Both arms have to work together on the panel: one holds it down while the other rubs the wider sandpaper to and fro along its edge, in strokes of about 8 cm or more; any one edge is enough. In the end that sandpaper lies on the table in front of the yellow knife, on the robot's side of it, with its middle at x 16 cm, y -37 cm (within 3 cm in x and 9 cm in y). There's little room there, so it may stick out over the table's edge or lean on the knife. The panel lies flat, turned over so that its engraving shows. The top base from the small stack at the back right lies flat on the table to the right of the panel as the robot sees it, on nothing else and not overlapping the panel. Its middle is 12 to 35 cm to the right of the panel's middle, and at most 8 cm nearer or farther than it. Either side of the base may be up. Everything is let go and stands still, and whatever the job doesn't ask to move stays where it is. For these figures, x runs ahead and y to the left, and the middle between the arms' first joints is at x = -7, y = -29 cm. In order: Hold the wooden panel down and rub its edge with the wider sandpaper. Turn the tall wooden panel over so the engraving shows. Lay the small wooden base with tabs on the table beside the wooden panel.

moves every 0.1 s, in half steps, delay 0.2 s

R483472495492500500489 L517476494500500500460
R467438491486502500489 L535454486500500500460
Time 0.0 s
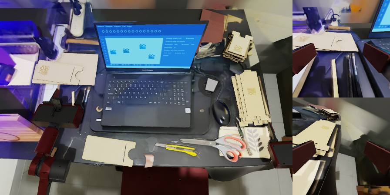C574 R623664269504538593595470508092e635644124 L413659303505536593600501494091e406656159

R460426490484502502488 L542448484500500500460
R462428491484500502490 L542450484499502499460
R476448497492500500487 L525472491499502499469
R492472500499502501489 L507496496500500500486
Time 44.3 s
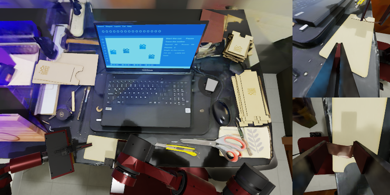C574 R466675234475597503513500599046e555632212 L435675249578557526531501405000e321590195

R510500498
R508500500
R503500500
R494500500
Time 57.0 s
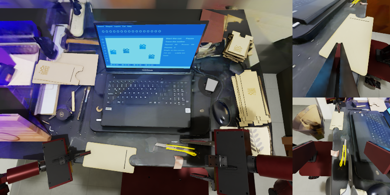C574 R530635240430571504506500600091e604652209 L434675242578557527532501405000e320590187

L498502493
L498502496
hold
hold
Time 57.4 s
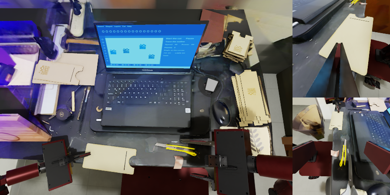C574 R530635240430571504506500600091e604652209 L434675240578557527532501405000e321590184

hold
L499490501503484497500
L497478503507468493500
L501480496505466489500
L505484491501466487500
L512486490495470482514
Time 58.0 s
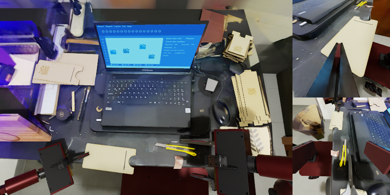C574 R530635240430571504506500600091e604652209 L433674240575555537542502409000e323594172

L516492485491474475506
L518496484489476473500
L519498482488476475500
L512498490494486486505
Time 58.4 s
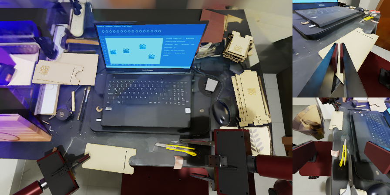C574 R530635240430571504506500600091e604652209 L436670238572545553563491423003e334604146

L512498490494486486506
L518496484491478478505
L511498488492484485500
L510498490492486485500
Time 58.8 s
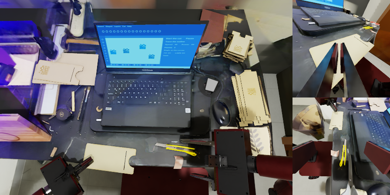C574 R530635240430571504506500600091e604652209 L440670235570538560570477432005e343608134

L516498485491480478500
L512498490494486486500
L511498488492486485505
L516498485491480478505
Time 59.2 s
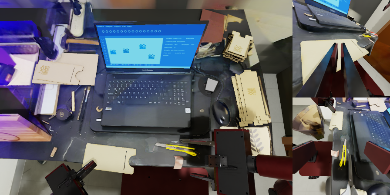C574 R530635240430571504506500600091e604652209 L443670232567533566574464443005e354610124

L512500490494486486500
L511498488492484485500
L515496484491478478500
L511498488495486485500
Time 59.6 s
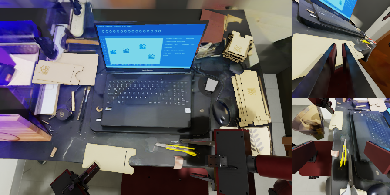C574 R530635240430571504506500600091e604652209 L445669230563528572575452454010e363611116

L512500490494486483505
L516498485489478476505
L510498490494486486500
L508500491494486486500
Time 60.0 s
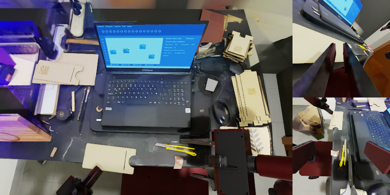C574 R530635240430571504506500600091e604652209 L448669227557524579572439467014e373611109

L515502487489478476500
L515504487488476475505
L512504487488476475505
L511506488493478469500
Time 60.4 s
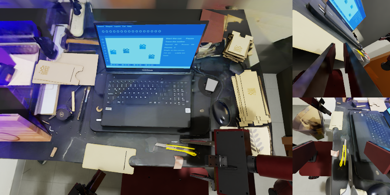C574 R530635240430571504506500600091e604652209 L450669224550522584567429479015e383610103

L510510490498482468500
L505506494499492483500
L503506497499492483505
L504510496499488475505
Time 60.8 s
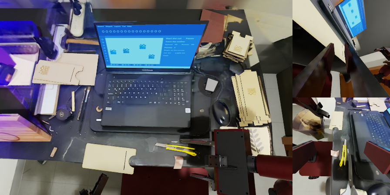C574 R530635240430571504506500600091e604652209 L453671221541517590551414493019e393610100

L504508496499490480500
L503506500501492484500e516514504
L501510499501492482500
L501510499501492482500
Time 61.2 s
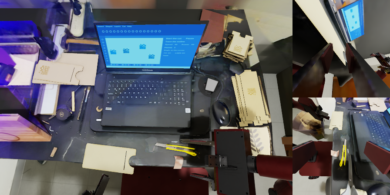C574 R530635240430571504506500600091e604652209 L454672220536511593537407497024e394613102

L501506499500494486500
L501506499501494487505
L501508499501494487505
L501506501500494489500
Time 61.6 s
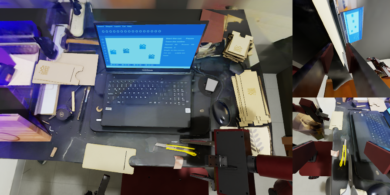C574 R530635240430571504506500600091e604652209 L454674220532507594526403498026e396616103

L500506500500494489500
L500506500500494489500
L500504500498496490500
L501504499500496489500
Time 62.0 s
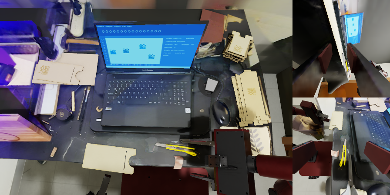C574 R530635240430571504506500600091e604652209 L454676220528504596517401499029e397618104

L501506499501494490500
L500506500501494490500
L500506500500494489500
L501506499500494489500
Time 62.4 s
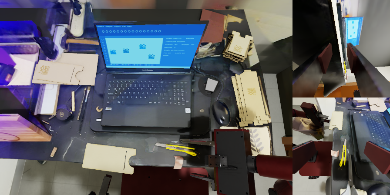C574 R530635240430571504506500600091e604652209 L455677219525502597509400499029e399620106

L501506499500496489500
L500502500500498494500
hold
hold
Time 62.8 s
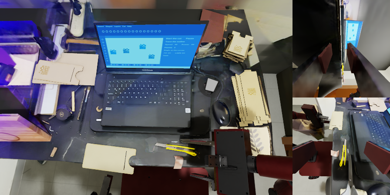C574 R530635240430571504506500600091e604652209 L455678219522500598502400500029e400622107

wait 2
L500500503
L500500506
L502500507
L502500507
L502502504
L502500504
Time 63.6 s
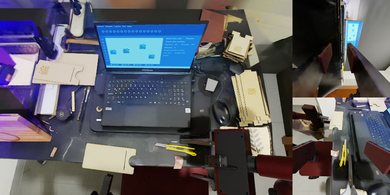C574 R530635240430571504506500600091e604652209 L455678220522500598501400500029e400622107

L502500507
L502500507
L502500507
L502500504
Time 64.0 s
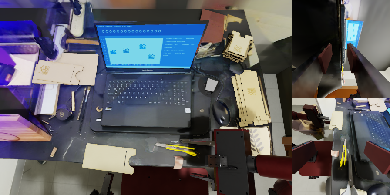C574 R530635240430571504506500600091e604652209 L456678221522500598501400500029e401623107

L502500504
L500500506
L502500507
L502500507
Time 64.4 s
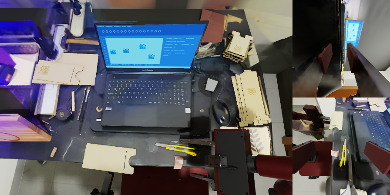C574 R530635240430571504506500600091e604652209 L456678222522500598501400500029e401624108

L502500504
L502500504500500500494
L502500507500500500494
L502500507
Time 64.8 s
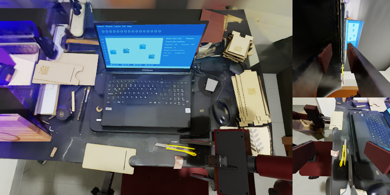C574 R530635240430571504506500600091e604652209 L456678223522500598501400500027e402624108

L502502507
L502500504
L502500504
L500500506
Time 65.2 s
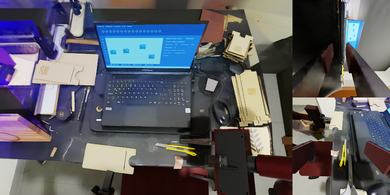C574 R530635240430571504506500600091e604652209 L457678225522500598501400500023e402625109

L500500506
L502500507
L502500504
L500500503500500500476
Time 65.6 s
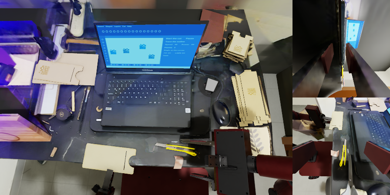C574 R530635240430571504506500600091e604652209 L457678226522500598501400500023e402625109

L500502500500500500476
L500500500
L500500500
hold
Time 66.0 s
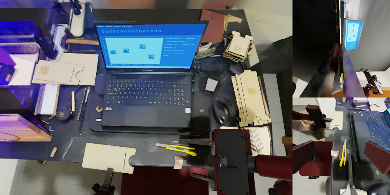C574 R530635240430571504506500600091e604652209 L457678227521500598500400500002e403625109

hold
L500486500
L500472500
L502450504
L500432508
L500426508
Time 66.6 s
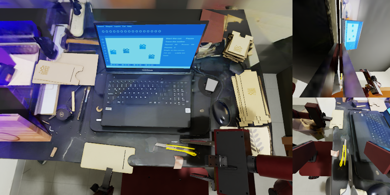C574 R530635240430571504506500600091e604652209 L456674227521500598501400500002e403623107

L502428510
L502428510
L502426510
L500460503508500538498
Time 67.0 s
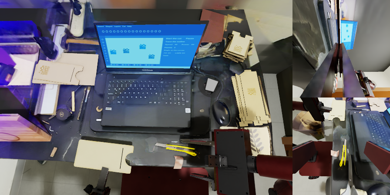C574 R530635240430571504506500600091e604652209 L457658230521500598501400500002e405616101

L499494499518500577499
L500502500518500586498
L500500500518500586498
L500500500518498586498
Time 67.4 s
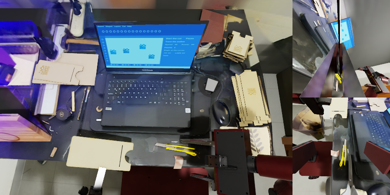C574 R530635240430571504506500600091e604652209 L457650231521499598538408491002e412610097

L500500500518498586498
L500500500518500586498
L500500500518500586498
L500500500518500586498
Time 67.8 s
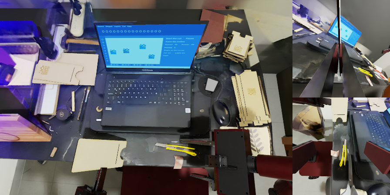C574 R530635240430571504506500600091e604652209 L457650231521500598587454481002e425605095

L500500500520500587498
L499500501520500587498
L499500501518500586498
L500502500518500586498
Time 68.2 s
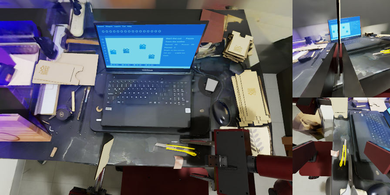C574 R530635240430571504506500600091e604652209 L457650231521500598595523479002e437602096

L499502499520500584498e551490515
L499500499520500584498e550490517
L500500500518500586498
L500500503518500586498
